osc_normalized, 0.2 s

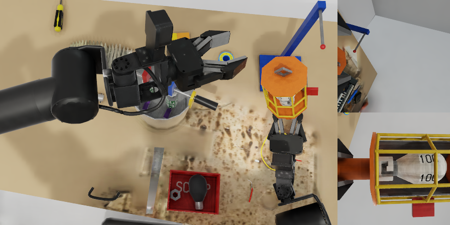R 463 -280 164, 99 1 12, -3 -94 34, 30. L 468 -87 455, 44 -89 -12, -84 -45 29, 60. Camera 159 1 1087, 27 3 -96, 10 -99 0

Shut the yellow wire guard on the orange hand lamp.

[0.080, -0.097, -0.157, 0.318, -0.018, 0.077, 1.00, 0.000, 0.000, 0.000, 0.000, 0.000, 0.000, -0.13]
